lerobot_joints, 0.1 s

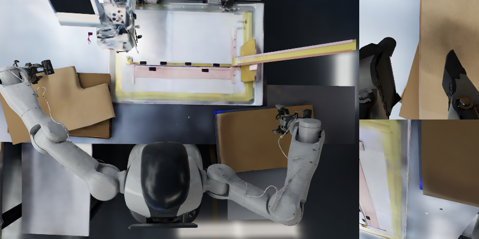R joints -61 49 49 -100 92 48 48, 279 -540 201, 25 13 -96, -96 -10 -26, 121. L joints 152 43 -97 -30 59 -50 44, 501 648 90, 30 1 -95, -93 -23 -29, 36. Camera 268 -19 1421, 0 -4 -100, 1 -100 4
{"right_j1.pos": -61.3, "right_j2.pos": 49.3, "right_j3.pos": 49.0, "right_j4.pos": -99.9, "right_j5.pos": 91.6, "right_j6.pos": 48.2, "right_j7.pos": 47.9, "right_grip.pos": 100, "left_j1.pos": 151.9, "left_j2.pos": 43.1, "left_j3.pos": -96.9, "left_j4.pos": -30.0, "left_j5.pos": 59.3, "left_j6.pos": -49.6, "left_j7.pos": 43.8, "left_grip.pos": 30}

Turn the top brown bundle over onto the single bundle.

{"right_j1.pos": -61.3, "right_j2.pos": 49.3, "right_j3.pos": 49.0, "right_j4.pos": -99.9, "right_j5.pos": 91.6, "right_j6.pos": 48.2, "right_j7.pos": 47.9, "right_grip.pos": 100, "left_j1.pos": 152.9, "left_j2.pos": 43.1, "left_j3.pos": -97.3, "left_j4.pos": -29.8, "left_j5.pos": 58.8, "left_j6.pos": -49.2, "left_j7.pos": 43.3, "left_grip.pos": 30}
